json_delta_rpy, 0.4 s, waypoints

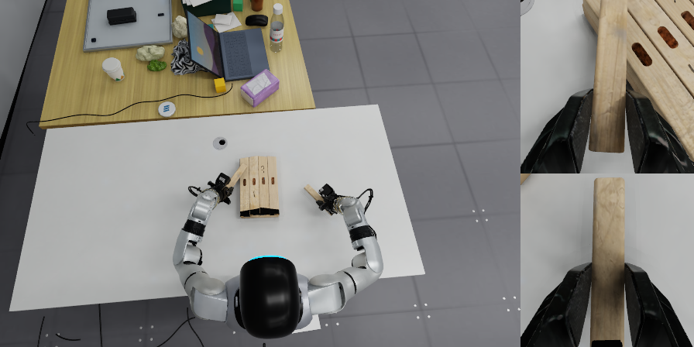R 328 -214 47, 45 37 -81, 62 -78 -2, 24. L 388 115 67, 56 -38 -74, -55 -83 1, 24. Camera -15 14 1132, 39 -1 -92, -5 -100 -1

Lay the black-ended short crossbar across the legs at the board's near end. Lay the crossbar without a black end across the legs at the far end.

{"right": {"position": {"x": -3.5, "y": 30.2, "z": 10.0}, "rotation": {"roll": -0.2, "pitch": -0.1, "yaw": 11.2}, "grip": 0.20}, "left": {"position": {"x": 6.8, "y": -65.4, "z": 0.0}, "rotation": {"roll": 0.4, "pitch": 0.0, "yaw": -12.1}, "grip": 0.16}}
